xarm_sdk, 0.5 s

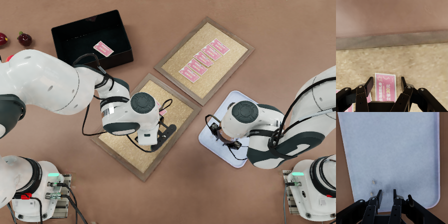R 145 -194 27, 0 0 -100, -67 -75 0, 29. L 177 97 12, -2 0 -100, -74 68 2, 65. Camera -91 12 1038, 34 1 -94, 0 -100 -1
right.set_servo_cartesian([145.3, -193.5, 27.3, -180.0, -0.1, -41.7])
right.set_gripper_position(276)
left.set_servo_cartesian([177.4, 96.9, 12.4, 179.1, -0.5, -132.5])
left.set_gripper_position(616)

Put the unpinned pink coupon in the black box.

right.set_servo_cartesian([145.3, -193.8, 27.4, -180.0, -0.1, -41.7])
right.set_gripper_position(273)
left.set_servo_cartesian([178.8, 93.7, 9.4, 179.6, 0.0, -132.9])
left.set_gripper_position(239)
